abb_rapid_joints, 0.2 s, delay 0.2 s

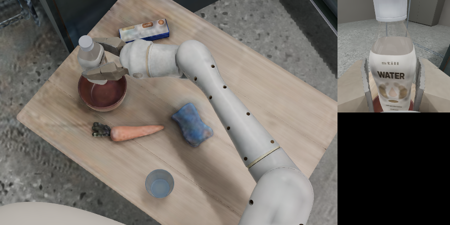R joints -7 72 79 59 4 52 -78, 593 295 240, -14 97 -21, 99 15 0, 66. Camera 158 -51 1311, 31 10 -94, 30 -96 0
MoveAbsJ [-7.1,71.9,79.3,58.6,4.1,51.5,-77.6], vmax, fine, tool0;
g_MoveTo 65.7;

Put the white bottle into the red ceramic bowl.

MoveAbsJ [-6.6,78.1,78.6,56.7,2.3,51.9,-82.6], vmax, fine, tool0;
g_MoveTo 25.1;
